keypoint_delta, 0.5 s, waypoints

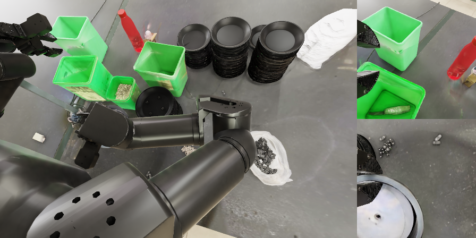R -324 647 184, -13 98 12, -89 -17 42, 14. L -605 519 539, -5 82 57, 30 56 -77, 38. Camera 857, -17 93 33, 98 18 0

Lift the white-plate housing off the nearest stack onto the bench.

R495623511478497493501501477 L500500500501503496498498503
